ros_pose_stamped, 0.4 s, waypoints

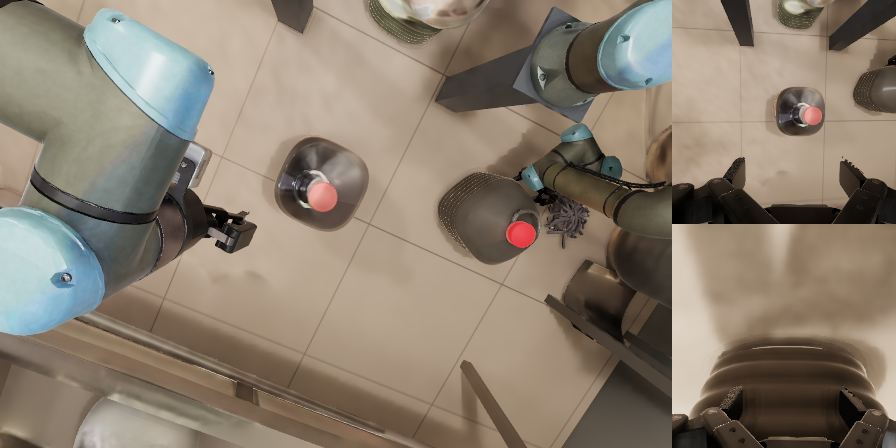R -199 -656 107, -48 24 -84, -45 -89 0, 87. L -461 170 988, 0 -12 -99, 0 -99 12, 87. Camera -314 85 1531, -18 -14 -97, 43 -90 5
right_pose: {position: {x: -0.1995, y: -0.6561, z: 0.1070}, orientation: {x: -0.934, y: 0.223, z: 0.273, w: 0.066}}
right_gripper: {position: 0.0875}
left_pose: {position: {x: -0.4606, y: 0.1697, z: 0.9882}, orientation: {x: 0.998, y: 0.000, z: -0.001, w: 0.059}}
left_gripper: {position: 0.0870}

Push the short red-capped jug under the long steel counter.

right_pose: {position: {x: -0.2110, y: -0.6526, z: 0.1115}, orientation: {x: -0.933, y: 0.222, z: 0.274, w: 0.065}}
right_gripper: {position: 0.0876}
left_pose: {position: {x: -0.4605, y: 0.1699, z: 0.9880}, orientation: {x: 0.998, y: 0.000, z: -0.001, w: 0.058}}
left_gripper: {position: 0.0871}
